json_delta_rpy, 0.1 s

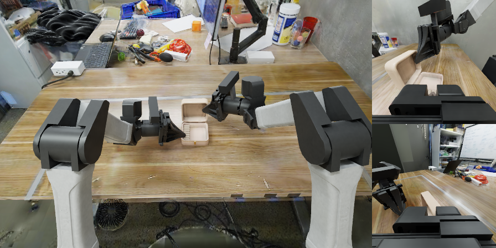R 506 -41 83, 52 82 -24, 84 -54 -1, 0. L 437 44 31, 18 -97 -19, -98 -18 -3, 0. Camera -77 18 620, 70 2 -72, -1 -100 -3

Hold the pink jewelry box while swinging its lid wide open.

{"right": {"position": {"x": -1.7, "y": -2.1, "z": 1.0}, "rotation": {"roll": 0.1, "pitch": -0.1, "yaw": 0.2}}, "left": {"position": {"x": -0.9, "y": 0.2, "z": 0.0}, "rotation": {"roll": 0.1, "pitch": 0.2, "yaw": 0.1}}}
